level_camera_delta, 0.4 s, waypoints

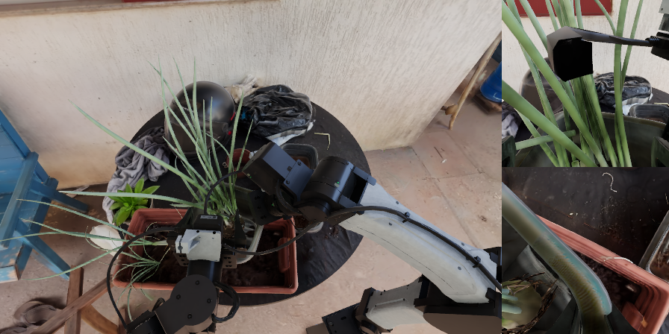R 22 511 259, -33 87 37, 89 15 42, 14. L -73 455 206, 4 9 100, 100 0 -4, 88. Camera 800, 0 82 58, 100 0 0

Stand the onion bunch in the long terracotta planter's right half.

R500500500500500500486 L504507549499501501499
